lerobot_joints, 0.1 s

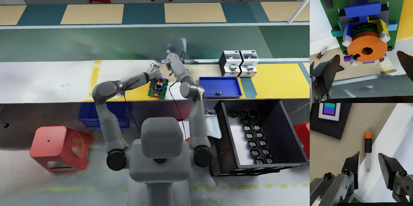R joints -139 -90 57 31 -138 -9 68, 727 -189 57, 13 -22 -97, -87 -50 -1, 29. L joints 129 76 -90 -78 23 -33 43, 650 -16 130, 46 -15 -87, 28 96 -1, 78. Camera -160 26 1257, 47 -1 -88, -2 -100 0
{"right_j1.pos": -139.4, "right_j2.pos": -90.0, "right_j3.pos": 56.6, "right_j4.pos": 31.3, "right_j5.pos": -137.8, "right_j6.pos": -9.0, "right_j7.pos": 68.2, "right_grip.pos": 29, "left_j1.pos": 128.9, "left_j2.pos": 75.6, "left_j3.pos": -89.9, "left_j4.pos": -78.1, "left_j5.pos": 23.3, "left_j6.pos": -32.5, "left_j7.pos": 42.8, "left_grip.pos": 78}

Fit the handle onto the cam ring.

{"right_j1.pos": -141.8, "right_j2.pos": -90.1, "right_j3.pos": 56.3, "right_j4.pos": 29.7, "right_j5.pos": -138.2, "right_j6.pos": -9.3, "right_j7.pos": 67.4, "right_grip.pos": 29, "left_j1.pos": 128.9, "left_j2.pos": 75.6, "left_j3.pos": -89.9, "left_j4.pos": -78.1, "left_j5.pos": 23.3, "left_j6.pos": -32.5, "left_j7.pos": 42.8, "left_grip.pos": 78}
